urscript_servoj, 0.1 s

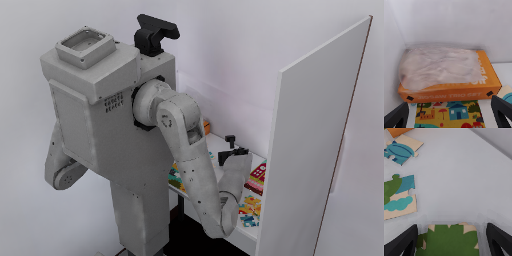R joints 2 -24 22 97 -2 -29 37, 508 -72 16, 42 67 -61, 81 -58 -7, 72. L joints -32 4 3 -127 3 26 0, 441 246 153, 93 0 -35, -1 -100 -2, 89. Camera -856 -979 1307, 64 52 -56, 64 -77 0
servoj([0.0391, -0.4262, 0.3845, 1.6935, -0.0427, -0.5064, 0.6537]) # right
rq_move(51) # right
servoj([-0.5577, 0.0716, 0.0499, -2.2108, 0.0591, 0.4464, 0.0028]) # left
rq_move(2) # left

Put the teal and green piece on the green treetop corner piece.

servoj([0.0395, -0.4280, 0.3826, 1.7035, -0.0441, -0.5150, 0.6550]) # right
rq_move(50) # right
servoj([-0.5610, 0.0713, 0.0496, -2.2058, 0.0587, 0.4380, 0.0029]) # left
